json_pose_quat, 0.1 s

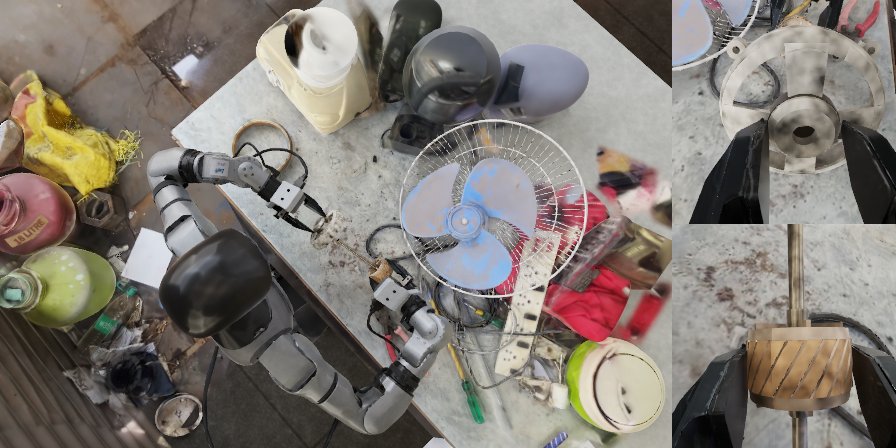R 234 -138 65, 6 83 -56, 95 13 29, 50. L 195 31 125, 23 -89 -39, -97 -26 1, 36. Camera 150 -93 938, 9 11 -99, 75 -66 -1
{"right": {"position": [0.234, -0.138, 0.065], "rotation": [0.255, -0.528, -0.707, -0.395], "gripper": 0.050}, "left": {"position": [0.195, 0.031, 0.125], "rotation": [0.340, 0.662, -0.505, 0.437], "gripper": 0.036}}

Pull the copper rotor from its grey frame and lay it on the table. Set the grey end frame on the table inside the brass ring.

{"right": {"rotation": [0.256, -0.529, -0.706, -0.394], "gripper": 0.035}, "left": {"position": [0.195, 0.049, 0.127], "rotation": [0.298, 0.712, -0.518, 0.369], "gripper": 0.020}}
